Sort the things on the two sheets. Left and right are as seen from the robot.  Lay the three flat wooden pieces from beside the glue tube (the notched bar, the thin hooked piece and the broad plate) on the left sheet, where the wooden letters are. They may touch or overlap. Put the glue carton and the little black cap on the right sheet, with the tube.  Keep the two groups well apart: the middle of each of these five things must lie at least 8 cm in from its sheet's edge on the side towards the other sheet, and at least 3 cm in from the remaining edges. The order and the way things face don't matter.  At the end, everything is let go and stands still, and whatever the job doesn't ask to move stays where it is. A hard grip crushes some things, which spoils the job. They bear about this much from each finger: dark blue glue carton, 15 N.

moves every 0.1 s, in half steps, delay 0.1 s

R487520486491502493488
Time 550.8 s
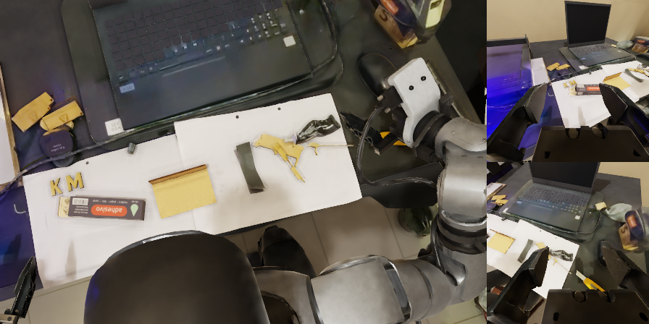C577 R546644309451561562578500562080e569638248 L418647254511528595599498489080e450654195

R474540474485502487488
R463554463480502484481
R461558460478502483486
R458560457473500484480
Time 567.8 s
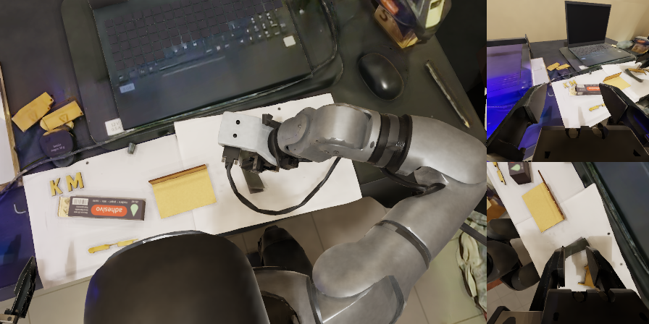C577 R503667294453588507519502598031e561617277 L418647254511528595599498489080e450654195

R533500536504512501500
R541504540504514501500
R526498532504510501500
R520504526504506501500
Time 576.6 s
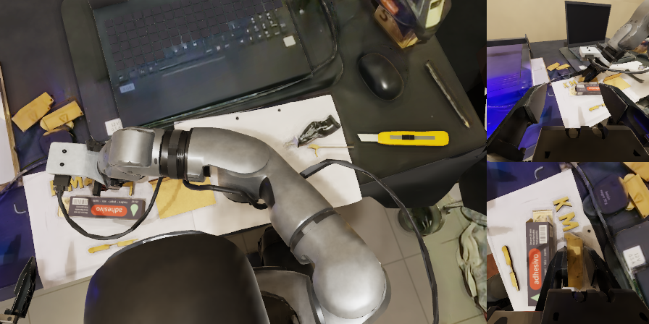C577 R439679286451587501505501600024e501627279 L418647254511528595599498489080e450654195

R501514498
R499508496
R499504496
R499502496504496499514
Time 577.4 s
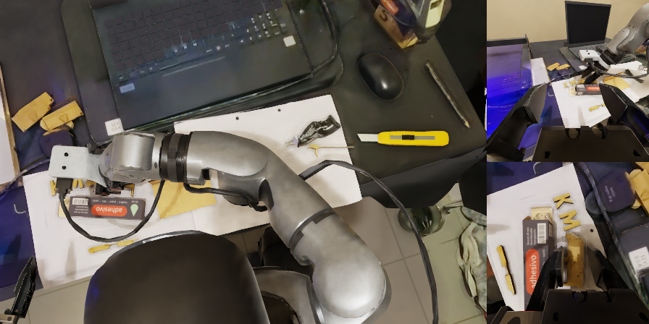C577 R439681286451587502504500600035e500627279 L418647254511528595599498489080e450654195

hold
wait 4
R500492500
R500486500
R500470500
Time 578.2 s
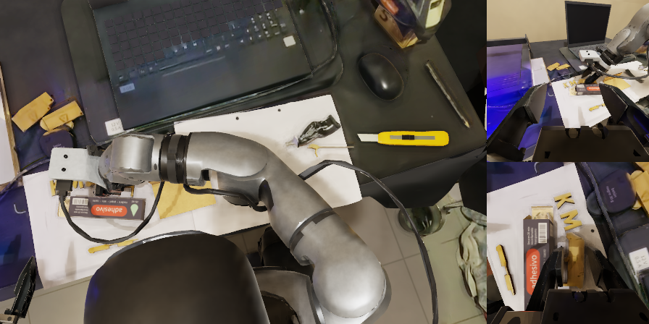C577 R439680286452588502502499600035e500627279 L418647254511528595599498489080e450654195

R499456502
R505440491
R510430480
R519444462496502501512
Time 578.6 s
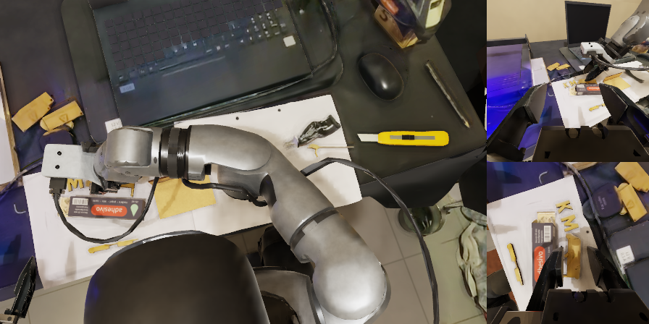C577 R440673286452588504503497600035e501625280 L418647254511528595599498489080e450654195

R522464452496502501512
R522480452495500503506
R514484471
R509492474497498503506
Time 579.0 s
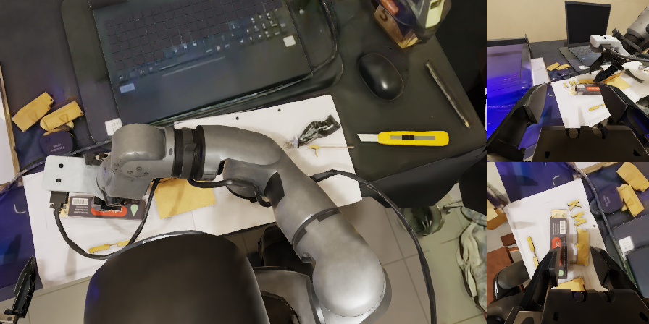C577 R444668279452588504504498600046e504628281 L418647254511528595599498489080e450654195

R509500476498500501506
R509504476e510506503
R508502479e510498507
R506504477
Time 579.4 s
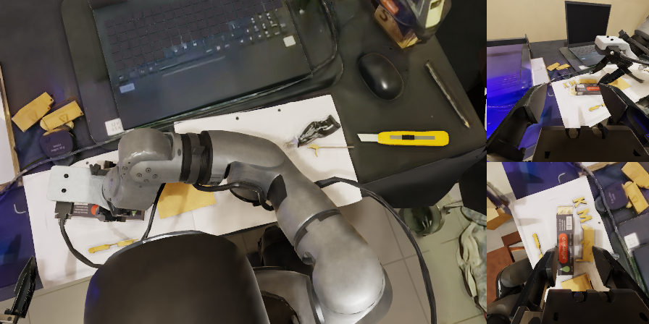C577 R445668276452587504504497600051e505630280 L418647254511528595599498489080e450654195

R508504479
R508504479
R507504481
R506502487
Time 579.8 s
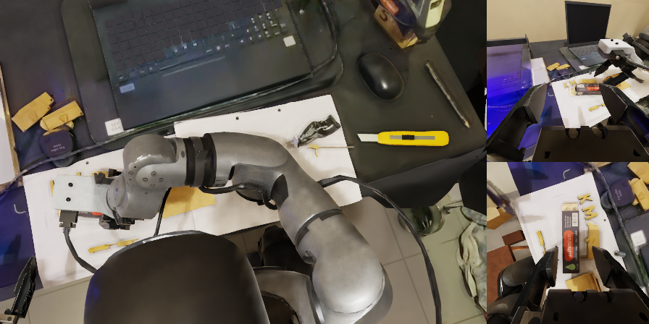C577 R447669274451587504504497600051e506631281 L418647254511528595599498489080e450654195

R503500490
R502500494
R501500496
R501500496
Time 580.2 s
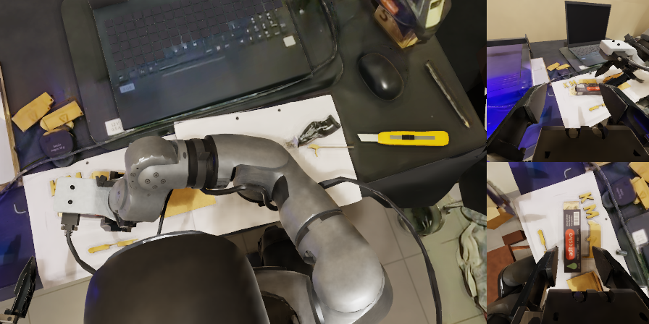C577 R447669273451587504504497600051e506632280 L418647254511528595599498489080e450654195

hold
hold
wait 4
R501522498
R503544497
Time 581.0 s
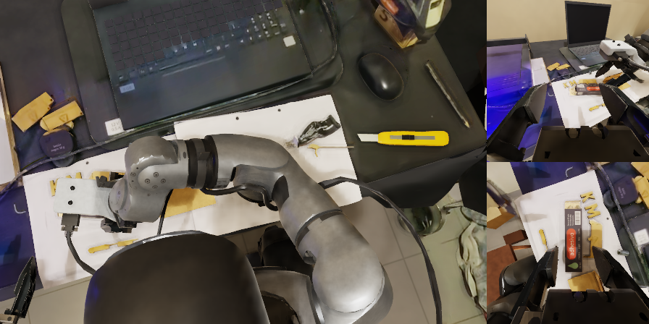C577 R447670272451587502503499600051e507632280 L418647254511528595599498489080e450654195

R501552502
R499546502
R497526503
R498512506
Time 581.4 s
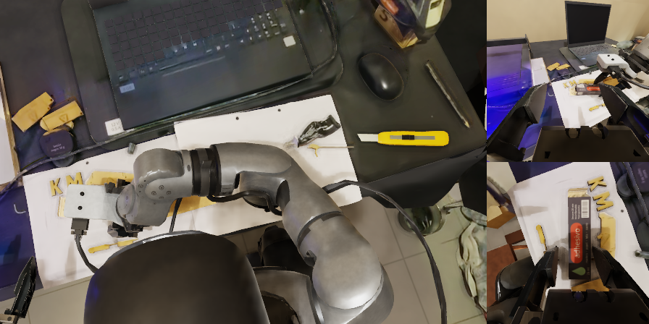C577 R448677271451587501504501600051e508635279 L418647254511528595599498489080e450654195

R500504506502500501495
R499502504502500501495
R499502504502500501494
R499502504502500499494
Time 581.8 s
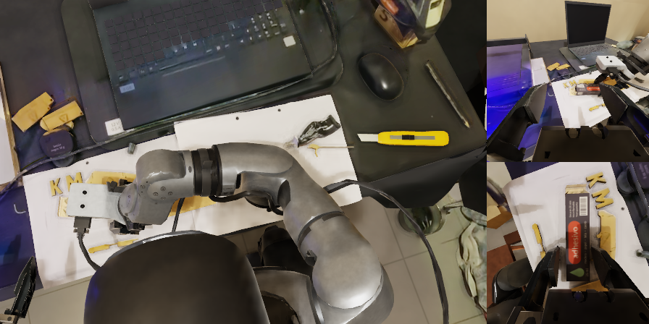C577 R448678272452587502504500600046e509636279 L418647254511528595599498489080e450654195

R499500502502500501494
R499500502502500501494
R498498499502498501494
R500500500500500500494
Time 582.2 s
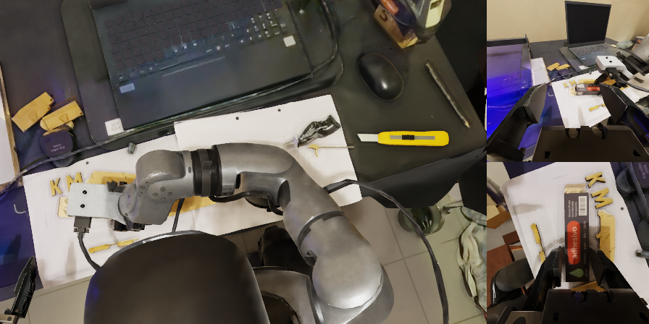C577 R448679272452588502504500600038e508636279 L418647254511528595599498489080e450654195

R500500500500500500494
R500498500500500500494
R500498500500500500494
R500500500500500500495
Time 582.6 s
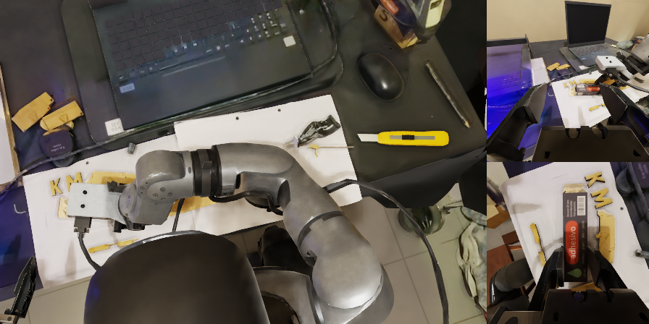C577 R448679272452588503504499600033e508636279 L418647254511528595599498489080e450654195

R500500500500500500495
R500494500500500500507
R498488499
R499476498
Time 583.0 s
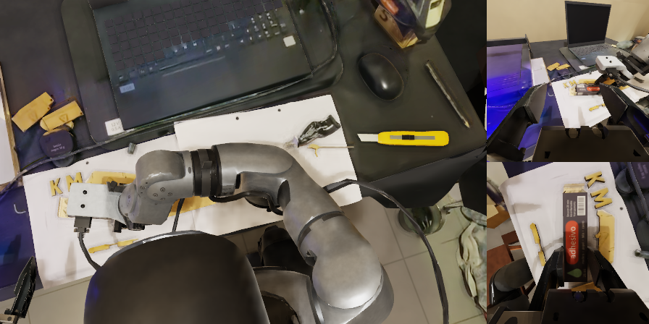C577 R448679273452588503504499600032e508636279 L418647254511528595599498489080e450654195

R498468493
R499450489
R497436487
R497454487
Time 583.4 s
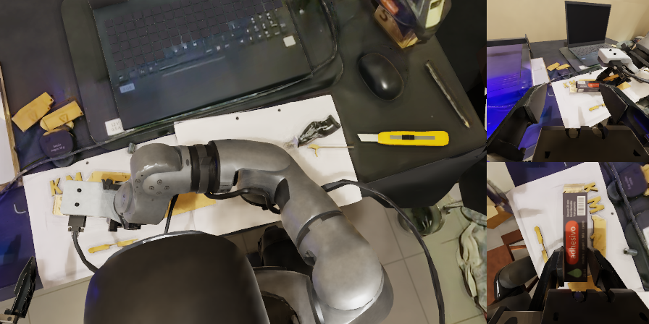C577 R448672273452588505505497600032e507634280 L418647254511528595599498489080e450654195

R501478490
R501496496
hold
hold
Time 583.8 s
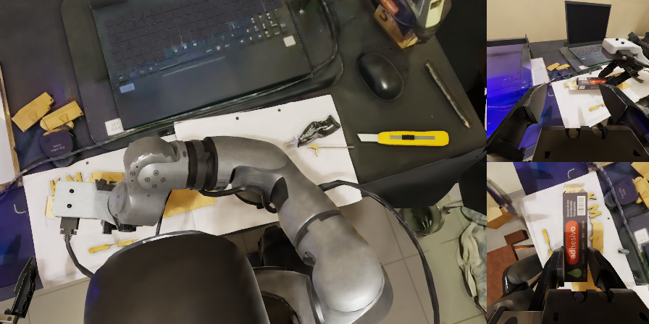C577 R447668271452587503504498600032e506632280 L418647254511528595599498489080e450654195

hold
R528496504498494499500
R557492512498490499500
R575488513498484501500
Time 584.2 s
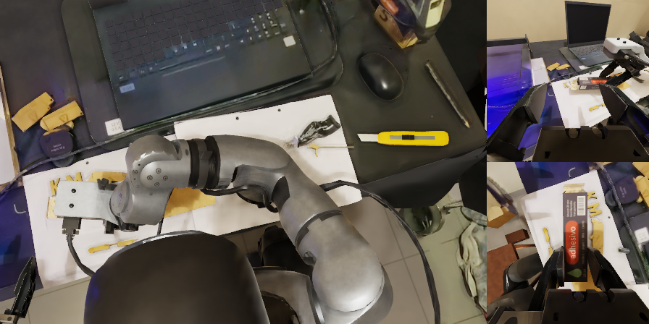C577 R450668272452588502502499600032e508633281 L418647254511528595599498489080e450654195

R576486511499482502500
R574486510499482502500e576480532
R576486509498482501500e579472528
R576490509498482501500
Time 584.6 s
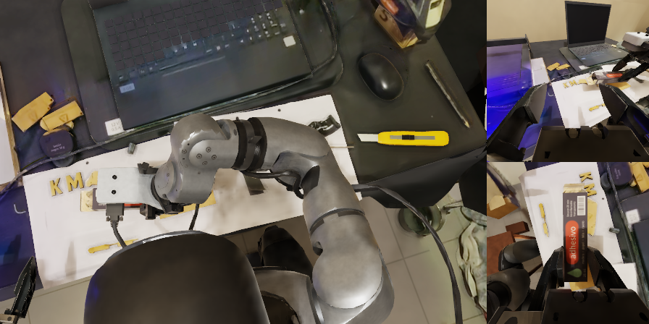C577 R464665276452588498495499600032e521632285 L418647254511528595599498489080e450654195

R573492506499482502500
R574492519502492501500
R575492521504502501500e588474496
R575496521502506501500e595468487
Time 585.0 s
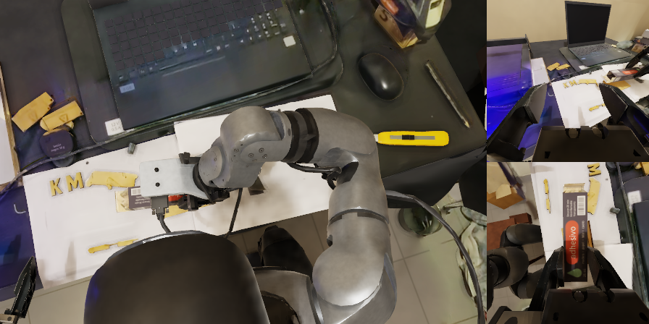C577 R478664278452588493487501599032e535630287 L418647254511528595599498489080e450654195

R575498515499506502500
R572502510498504501500
R571496520503508503500
R571494522505508504500
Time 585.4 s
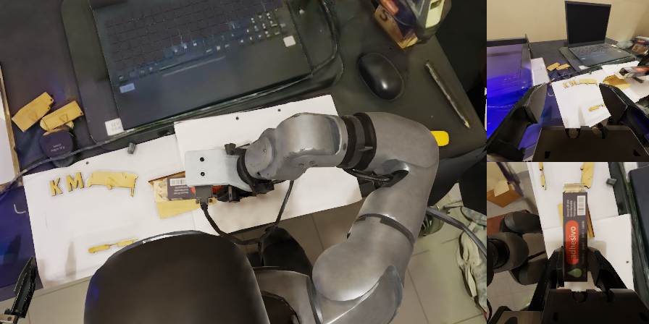C577 R493664281453588494492502600032e552624282 L418647254511528595599498489080e450654195

R571494522503506505500e582446438
R571496522505504505500e573438431
R569496519505504505500
R568496515505500504500
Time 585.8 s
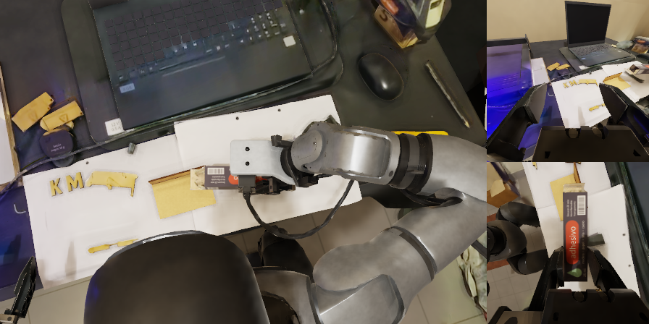C577 R508665283452588497498503600032e566615271 L418647254511528595599498489080e450654195

R568494517505496504500
R570496518507494504500
R572496516507494504500
R570496516507494504500
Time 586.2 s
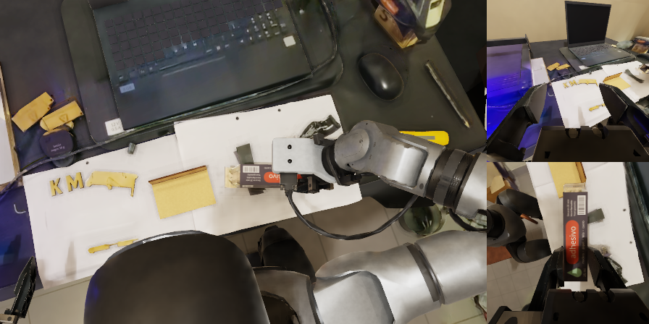C577 R521665284452588497499503600032e571600261 L418647254511528595599498489080e450654195

R574500510503494505500
R579516506
R581528500
R563526497
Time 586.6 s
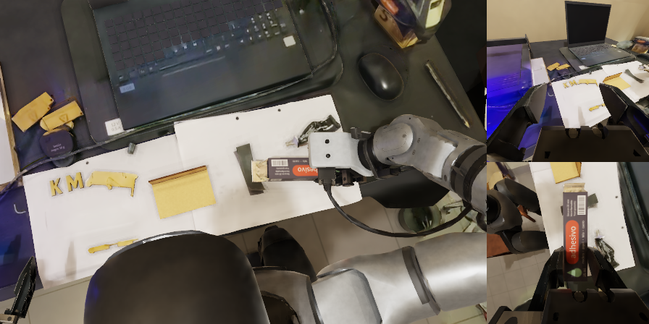C577 R532665287448586498496500600032e568592259 L418647254511528595599498489080e450654195

R547532495498498493500
R535538493498498493500
R533542493498500493500
R533536495498500491500
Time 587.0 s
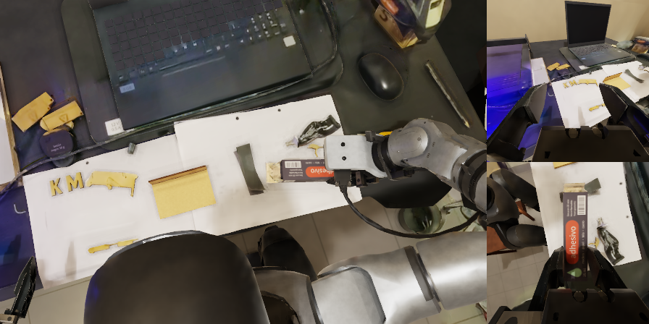C577 R537671287447585498495499600032e570597259 L418647254511528595599498489080e450654195

R531528494496502491500
R525524492496502493500
R521524491496500493500
R521526491496500493500
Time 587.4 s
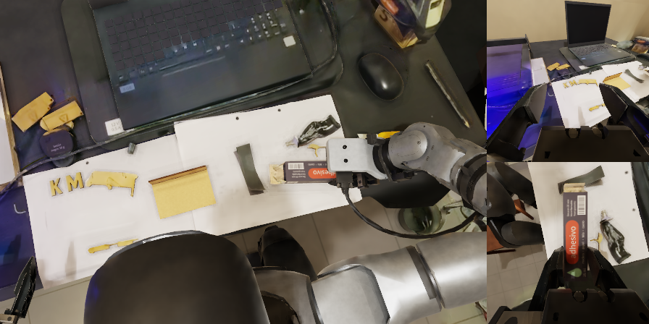C577 R538674287447585498495499600032e572601259 L418647254511528595599498489080e450654195

R521524493498500491500
R520522495498500493500
R518518495498500493500
R518512495498502493500
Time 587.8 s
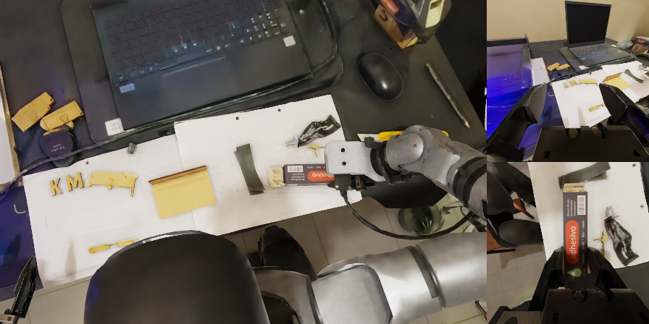C577 R539677287448585498495499600032e572604259 L418647254511528595599498489080e450654195

R519508493496502493516
R519506493498500493516
R519506493498500493510
R517506492498500493500
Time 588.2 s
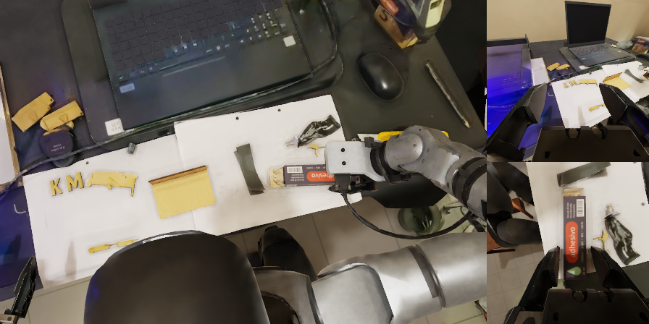C577 R539678287448586498495499600047e573604259 L418647254511528595599498489080e450654195

R514506494497500495500
R511504497
R507502498
R501500496
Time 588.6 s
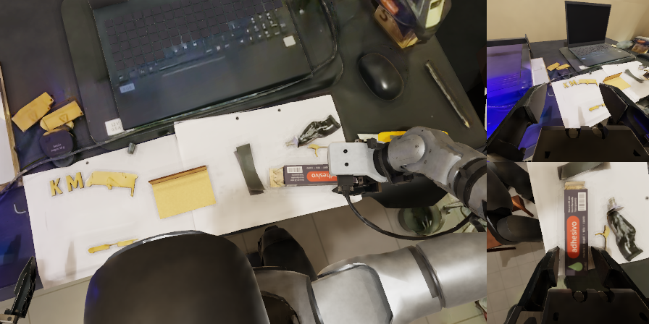C577 R541678287450587498495500600048e573604259 L418647254511528595599498489080e450654195

hold
hold
hold
R500494500
R500486500
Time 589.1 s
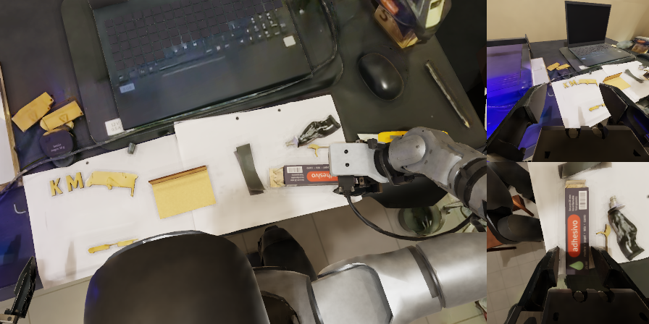C577 R541678287450587497495500600048e572603259 L418647254511528595599498489080e450654195

R500472500
R495462503
R491450516499502504492
R489444530499502504492
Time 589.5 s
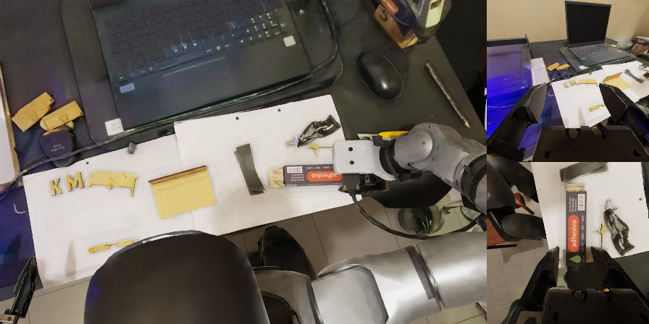C577 R542673287452588497495500600046e571599259 L418647254511528595599498489080e450654195

R488460549501500504475
R491482556501500502478
R496496557502502501489
R504496538
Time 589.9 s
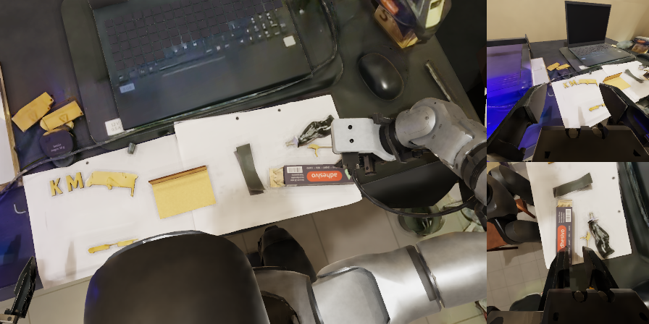C577 R540668293449586495494502600020e571600259 L418647254511528595599498489080e450654195

R504504530503502497494
R501510525502500499494
R499510527
R502508523
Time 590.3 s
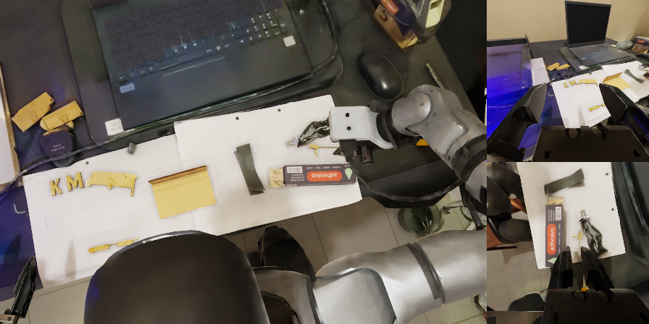C577 R540670298450587495494502600014e572606261 L418647254511528595599498489080e450654195

R500506521
R498506520
R498506520
R497506518
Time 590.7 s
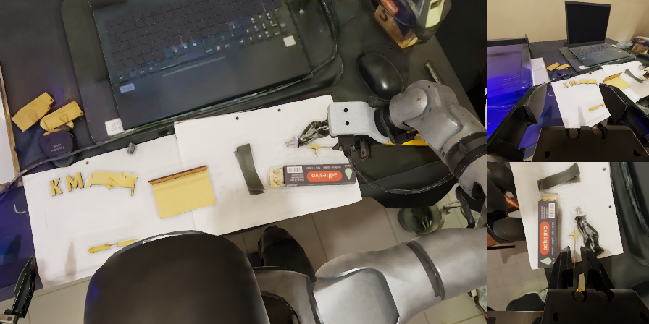C577 R540672300451587496494502600014e572610262 L418647254511528595599498489080e450654195

R499504512
R498500508
R498496508
R496496507
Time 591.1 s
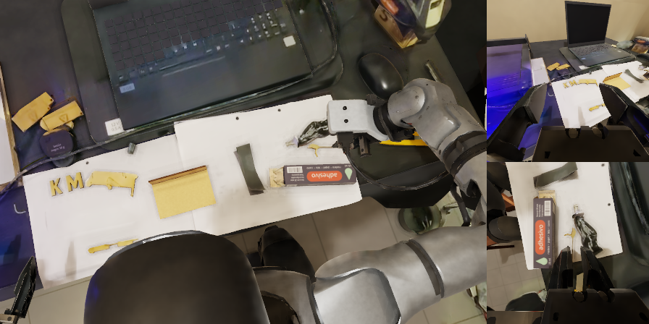C577 R541673301451587496494502600014e572612263 L418647254511528595599498489080e450654195

R496496507
R494494507
R496496505
R496496505
R497496503
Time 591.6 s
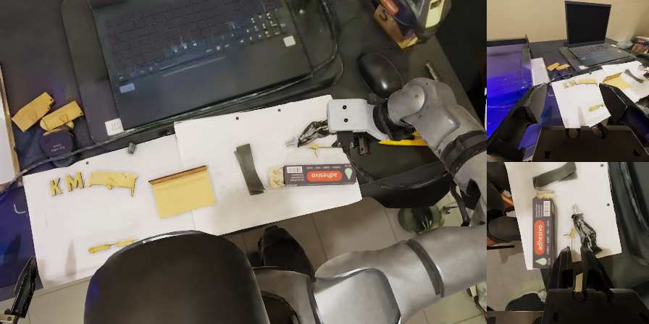C577 R540673302451587496494501600014e572612263 L418647254511528595599498489080e450654195

R499498504
R499498502
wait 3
R500522494
R499542487
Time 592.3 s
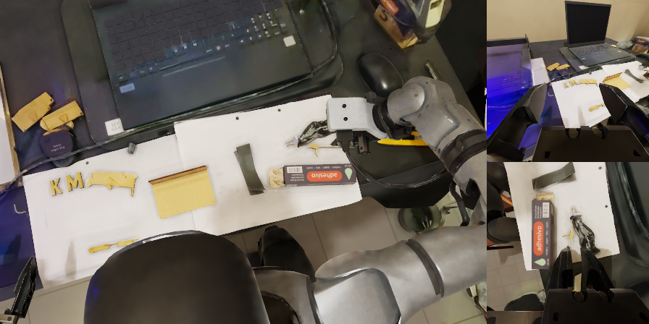C577 R540673302450587496494501600014e572613263 L418647254511528595599498489080e450654195

R501552488
R505552491
R504534495
R505516497
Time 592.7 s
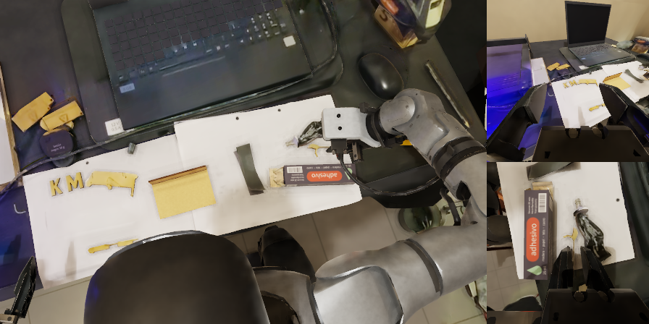C577 R539680301450587496494501600014e572617263 L418647254511528595599498489080e450654195

R503504497500498500495
R501504496500498500495
R501504496500500500493
R502506494498500499494
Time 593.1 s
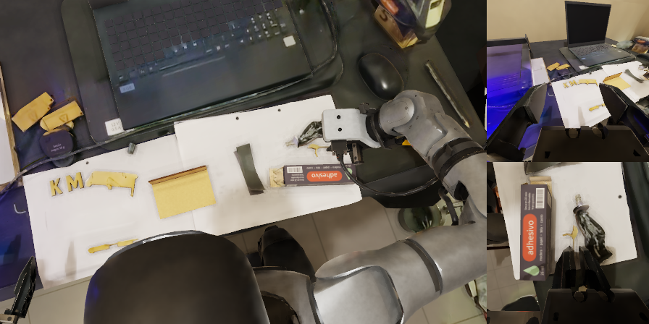C577 R540681301450587497493500600007e571618263 L418647254511528595599498489080e450654195

R501504496498500499495
R501504496
R499504496
R501504496
R501500496498500499504
R501496496
R502490494
R504484493
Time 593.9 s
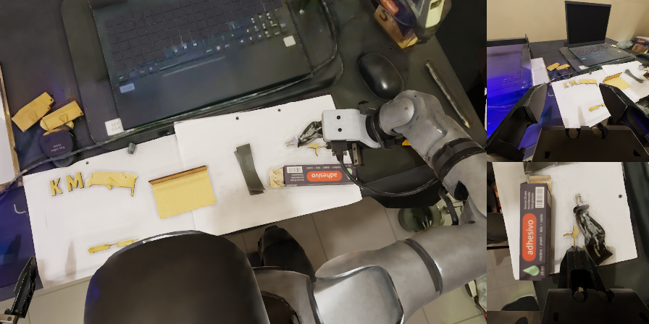C577 R540681301451587497493500600001e572617263 L418647254511528595599498489080e450654195

R502472494
R497462497
R497448497
R495440496
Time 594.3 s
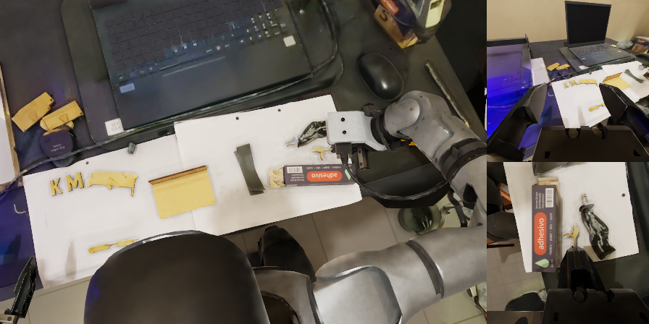C577 R542678298452588495493502600001e572613262 L418647254511528595599498489080e450654195

R492454500505500505500
R488474505504500507500
R490486507503500505500
R493488509
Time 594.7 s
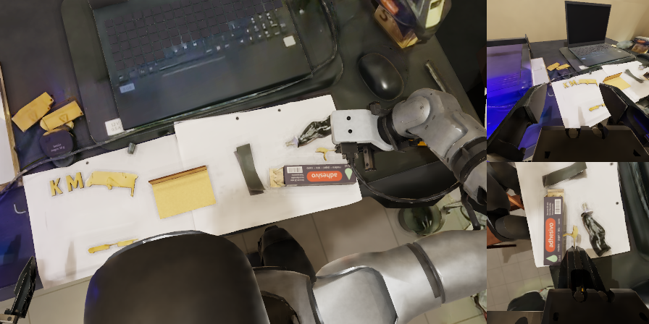C577 R542672297451587495493502600001e572607261 L418647254511528595599498489080e450654195

R493490509
R495490509
R496492507
R499494504
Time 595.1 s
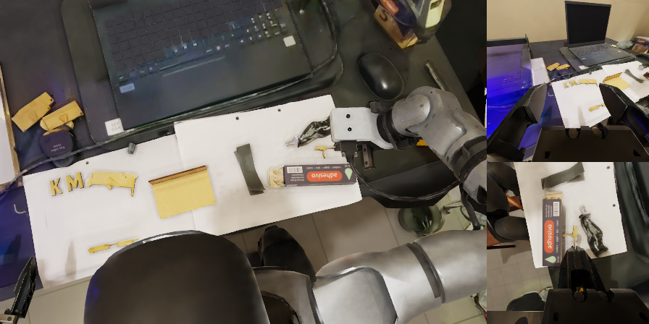C577 R541671298451587496494501600001e572607261 L418647254511528595599498489080e450654195

hold
hold
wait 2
R473496492
R444494484502498501500
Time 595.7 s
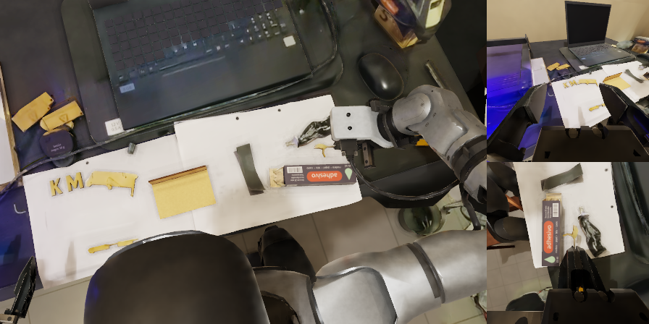C577 R541671298451587496494501600001e572607261 L418647254511528595599498489080e450654195

R425492479500496500500
R422492476
R424492475498498499500
R425494471498498499500
